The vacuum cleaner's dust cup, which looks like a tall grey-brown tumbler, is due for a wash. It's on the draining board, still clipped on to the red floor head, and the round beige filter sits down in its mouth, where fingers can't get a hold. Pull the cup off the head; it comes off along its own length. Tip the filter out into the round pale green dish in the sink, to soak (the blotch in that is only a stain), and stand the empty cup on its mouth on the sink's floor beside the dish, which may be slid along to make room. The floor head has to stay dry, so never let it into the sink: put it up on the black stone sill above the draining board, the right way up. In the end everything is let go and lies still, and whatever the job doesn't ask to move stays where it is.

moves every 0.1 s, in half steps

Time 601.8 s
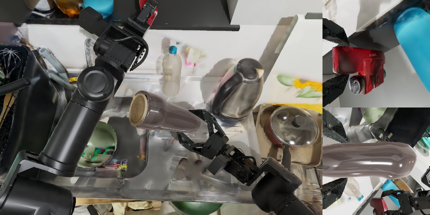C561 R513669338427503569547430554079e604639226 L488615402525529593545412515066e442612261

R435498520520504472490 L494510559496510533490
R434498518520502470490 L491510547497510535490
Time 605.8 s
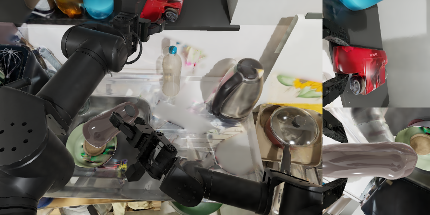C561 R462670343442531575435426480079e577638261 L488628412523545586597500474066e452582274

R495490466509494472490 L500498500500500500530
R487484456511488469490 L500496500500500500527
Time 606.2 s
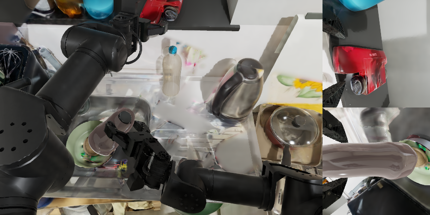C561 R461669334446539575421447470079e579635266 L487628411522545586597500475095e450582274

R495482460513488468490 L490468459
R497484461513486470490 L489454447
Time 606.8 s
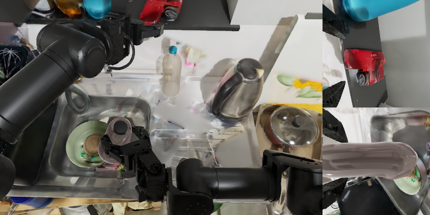C561 R461666324447544573415472455079e581631272 L484618398522546586597500475095e429578268

R509500470509486482490 L491446454
R511498475509488484490 L492446452
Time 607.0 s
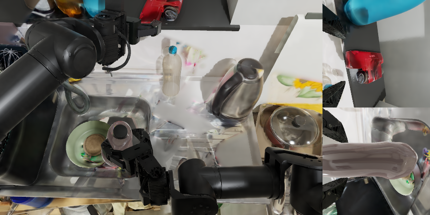C561 R462666321446545571416478450079e582630273 L482613393522546586597500475095e424577265

R511500475509488482490 L493446448e453496473
R511502475509486482490 L490444451e457498472
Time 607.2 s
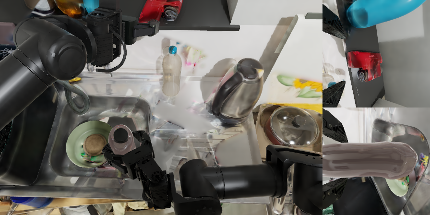C561 R463666319446546570417485446079e583628275 L481608388522546586597501475095e420576263

R510518480508488487490 L499466471
R509540484507492489490 L503488491
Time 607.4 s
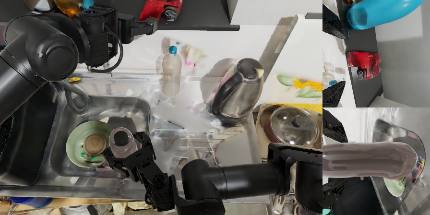C561 R463668317445546570419490442079e584628275 L480605386522545587597500475095e417576261

R503562491502496493490 L505500496
R499570498 L503500497
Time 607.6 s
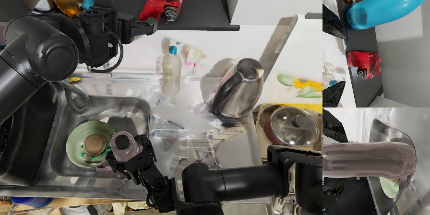C561 R463674317444546569420492441079e584629274 L480605386522545586597500475095e417576261

R498546501 L503500497
R491536505
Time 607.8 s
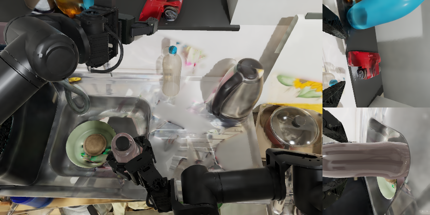C561 R462677317444546569420491441079e583630273 L481605386522545586597500475095e417576261

R484540510
R490542508
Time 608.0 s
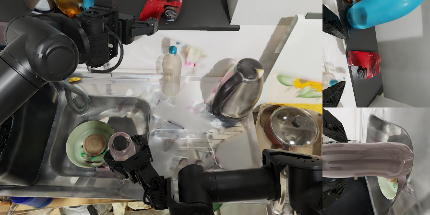C561 R460678319444544570420491441079e581630273 L481605386522545586597500475095e417576261

R497544505496502495490
R501548502496500493490
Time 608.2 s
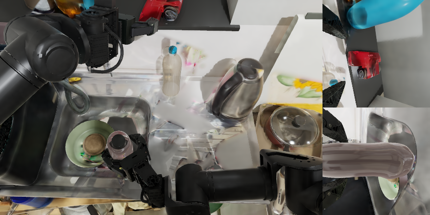C561 R459678320443544570420490441079e579631273 L481605386523545586597500475095e417576261

R504554499496500493490
R511554494495500491490
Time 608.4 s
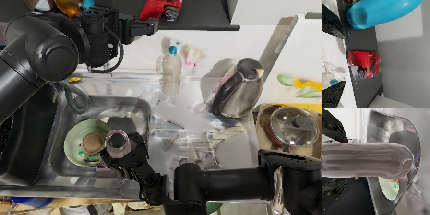C561 R457679321443543570420490441080e578631273 L481605386523545586597500475095e417576261

R518556490494500489490
R523558486494500489490
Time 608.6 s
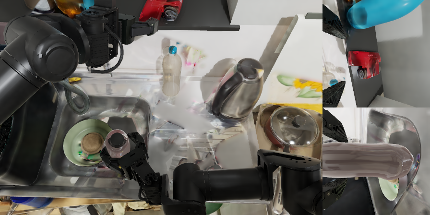C561 R457679322443542570420490441080e577631272 L481605386523545586597500475095e417576261

R525560485494500489490
R526564483494500489490
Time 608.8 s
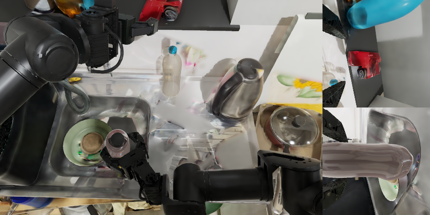C561 R457679322443542571420490441080e577631272 L481605386523545586597500475095e417576261

R527566480494500489490
R527566480492500488490
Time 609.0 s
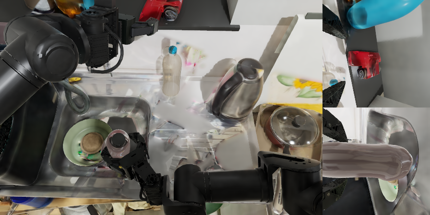C561 R457680322443541571420490441080e577632272 L481605386523545586597500475095e417576261

R525562479492500488490
R523560480492500488490
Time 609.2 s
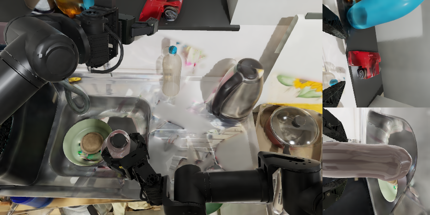C561 R457680322443541571420490441080e578632272 L481605386523545586597500475095e417576261

R523558480492500488490
R523558480492500488490
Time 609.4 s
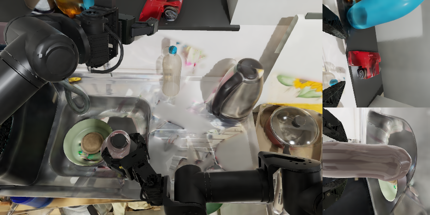C561 R457680322443541571420489441081e578632272 L481605386523545586597500475095e417576261

R500500500500500500490
R500500500500500500490
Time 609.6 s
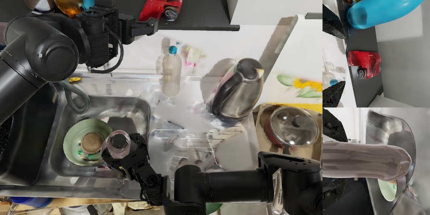C561 R457681322443542571420489441081e578632272 L481605386523545586597500475095e417576261

R498496501
hold
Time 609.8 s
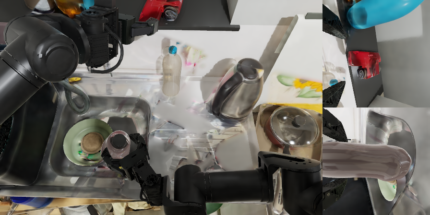C561 R457681322443542570420490441080e578632272 L481605386523545586597500475095e417576261

hold
hold
